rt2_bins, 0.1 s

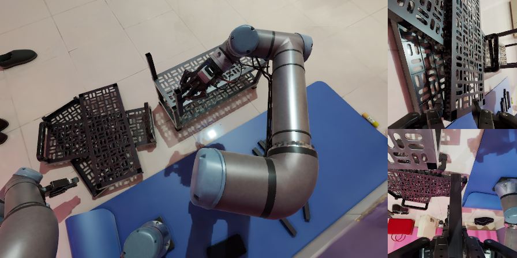R 360 -134 378, -1 87 -50, -100 -2 0, 22. L 369 403 123, 3 -81 -59, -9 -59 80, 48. Camera -2 24 1003, 34 -20 -92, -51 -86 0

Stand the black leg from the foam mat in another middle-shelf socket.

0 129 131 125 122 124 128 254 128 128 128 128 128 128 113
